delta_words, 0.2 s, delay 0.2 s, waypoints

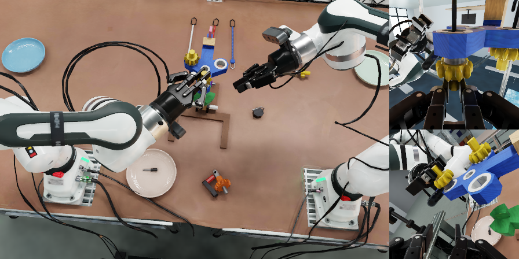R 140 726 445, -86 28 -42, -13 68 72, 37. L 34 665 447, 68 -2 73, -73 1 68, 17. Camera 1153, 1 92 39, 100 -1 0

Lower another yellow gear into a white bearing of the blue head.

R right 0 tipaway 0 close 1 L left 2 down 16 tipnear 1 close 17
